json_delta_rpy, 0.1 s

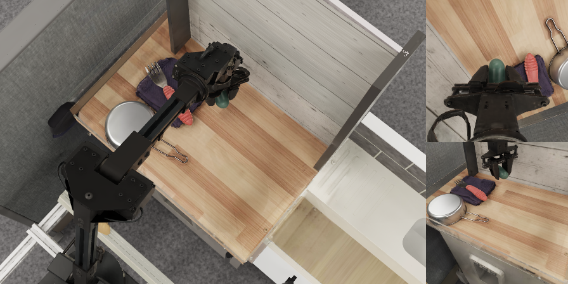R 362 54 68, 0 0 -100, -88 48 0, 23. Camera 100 -168 1037, 19 17 -97, 66 -75 0

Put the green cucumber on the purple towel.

{"arm": {"position": {"x": 0.1, "y": 13.2, "z": -4.2}, "rotation": {"roll": 0.1, "pitch": -0.3, "yaw": 3.1}, "grip": 0.24}}
